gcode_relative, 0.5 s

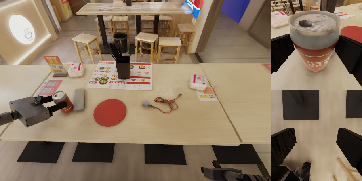R 533 -405 -285, 33 0 -94, 0 -100 0, 72. L 732 406 85, 76 -49 -43, -54 -84 -1, 72. Base. Camera 338 -1 579, 69 4 -72, 3 -100 -2

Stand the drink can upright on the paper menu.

T2 G91 G1 X10.0 Y-5.4 Z-3.9 A-0.1 B-0.1 C0.0 S56.4
